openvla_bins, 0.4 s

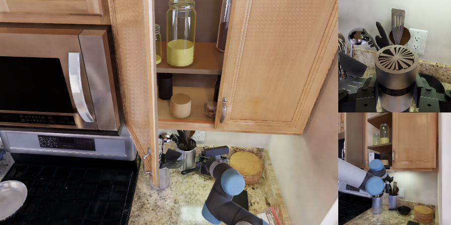R 158 189 1132, -18 -15 97, 98 -13 16, 36. Camera 1214, 0 -80 -60

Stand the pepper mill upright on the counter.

135 199 157 128 127 126 1
